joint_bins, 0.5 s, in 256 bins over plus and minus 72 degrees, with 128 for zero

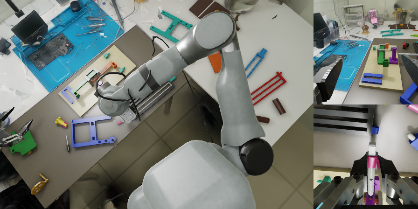R joints -129 -74 94 108 -5 11 -68, 424 13 63, 30 -2 -95, -21 97 -9, 16. L joints 128 16 -70 -73 -97 -22 71, 526 328 213, 41 -90 -17, -91 -42 0, 79. Camera 98 34 1074, 22 -14 -96, -55 -84 0

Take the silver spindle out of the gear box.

133 146 125 137 123 136 131 0 128 128 128 128 128 128 128 203
